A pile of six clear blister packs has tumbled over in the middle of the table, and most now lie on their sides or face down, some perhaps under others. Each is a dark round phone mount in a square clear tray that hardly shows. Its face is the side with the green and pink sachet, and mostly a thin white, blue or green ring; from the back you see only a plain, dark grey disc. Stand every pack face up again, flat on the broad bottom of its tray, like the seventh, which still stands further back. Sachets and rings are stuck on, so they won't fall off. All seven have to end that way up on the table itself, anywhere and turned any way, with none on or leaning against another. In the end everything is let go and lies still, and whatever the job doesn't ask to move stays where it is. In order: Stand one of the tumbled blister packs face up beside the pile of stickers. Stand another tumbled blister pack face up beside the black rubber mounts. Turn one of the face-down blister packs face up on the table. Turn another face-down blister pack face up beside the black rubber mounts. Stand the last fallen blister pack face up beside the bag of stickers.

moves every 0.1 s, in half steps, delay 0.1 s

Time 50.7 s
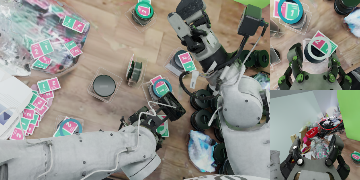C567 R556622335432474569553548570101e619650216 L571711288544581538565500424082e470631253

hold
hold
L500500498502500500526
L500500500502500500526
L500500498500500500523
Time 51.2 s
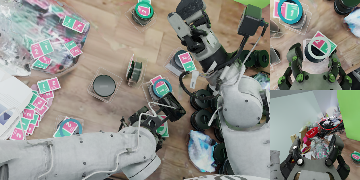C567 R556622335432474569553548570101e619650216 L571711288544581539565501424093e470631253

L500500498500500500506
hold
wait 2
L492474495
L487450491500496500500
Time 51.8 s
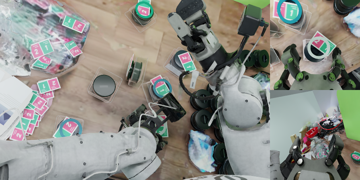C567 R556622335432474569553548570101e619650216 L571709287544581538565501424107e468631252

L459438509504488496500
L436442526509480493500
L425458539508476495500
L434470534506480494500
